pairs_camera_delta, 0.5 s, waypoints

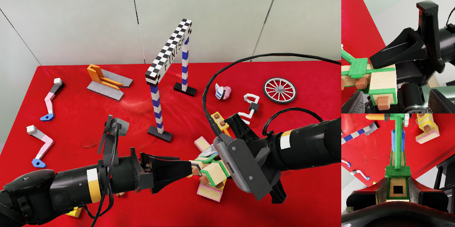R 107 100 461, -51 33 79, 50 87 -4, 31. L 13 91 420, 96 -8 27, 27 -7 -96, 55. Camera 693, -4 -52 -85

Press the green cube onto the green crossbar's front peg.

R: position x=-11 y=-19 z=-12 rotation rx=+2.9 ry=-2.8 rz=+2.8 grip=-31 | L: position x=+2 y=+5 z=+3 rotation rx=-1.2 ry=+0.3 rz=+0.4 grip=+1
